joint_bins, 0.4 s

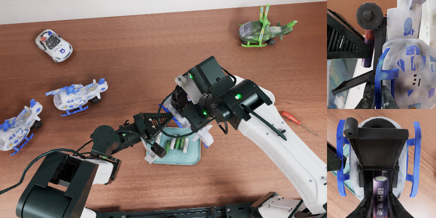R joints 30 86 79 -63 -6 -4, 281 -61 207, 24 26 -94, 60 -80 -7, 13. L joints -22 98 17 84 47 88, 274 7 180, 36 -93 3, 2 -3 -100, 6. Camera 54 33 900, 32 -2 -95, -6 -100 0

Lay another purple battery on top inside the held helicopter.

128 125 118 135 128 128 23 128 128 128 128 128 128 0
